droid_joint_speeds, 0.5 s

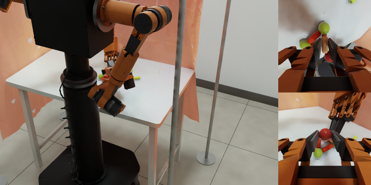R joints 81 -113 -90 -81 43 45 -92, 366 87 88, 56 69 -46, 80 -59 8, 34. L joints -133 -99 139 -39 -62 94 -22, 408 93 62, -54 -31 -78, -8 -90 42, 17. Camera -1054 -867 1056, 74 39 -55, 47 -88 0

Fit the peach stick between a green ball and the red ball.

[0.00, 0.00, 0.00, 0.00, 0.00, 0.00, 0.00, 0.61, -0.02, -0.01, 0.00, 0.04, 0.00, -0.01, 0.02, 0.84]
